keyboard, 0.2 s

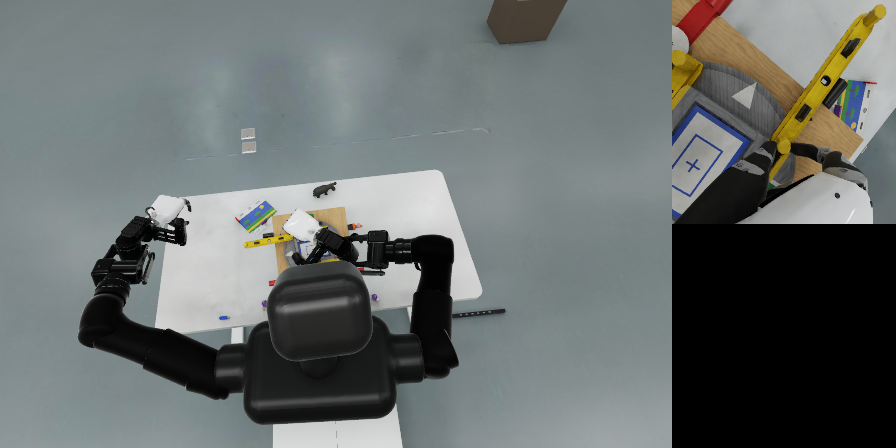R -159 1005 520, -35 92 18, -72 -39 58, 11, tips -3 147 195, -4 163 211, -20 118 166, -41 123 160, -62 131 156. L -498 978 582, 23 93 29, 13 -32 94, 31, tips 13 117 202, 14 168 216, 27 115 170, 49 119 164, 70 124 158. Camera 1151, -1 87 49, 100 1 0

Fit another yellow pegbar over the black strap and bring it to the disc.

R> d3 w1 x11 L> x1
